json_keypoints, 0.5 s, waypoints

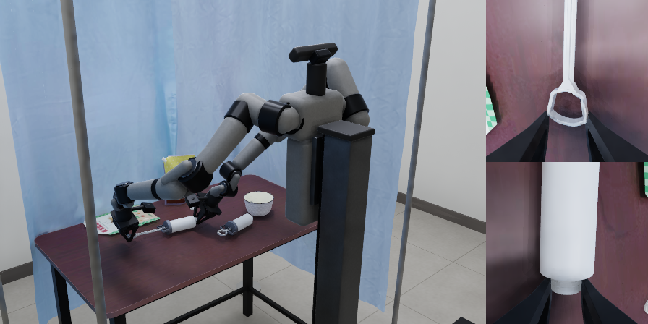R 402 169 29, 43 37 -82, 90 -9 43, 25. L 436 438 35, 19 -16 -97, -97 10 -21, 32. Camera -1088 1148 907, 73 -59 -34, -63 -78 0
{"right": {"points": [350.7, 124.8, 128.1, 382.1, 171.0, 19.6, 422.2, 167.1, 38.8]}, "left": {"points": [413.1, 457.4, 150.9, 411.1, 440.6, 29.3, 461.6, 435.6, 40.3]}}

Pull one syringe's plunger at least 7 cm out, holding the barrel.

{"right": {"points": [350.8, 124.5, 128.1, 369.9, 172.0, 13.7, 434.7, 165.6, 44.6]}, "left": {"points": [413.9, 458.7, 151.8, 402.5, 442.9, 28.2, 471.8, 436.5, 43.1]}}
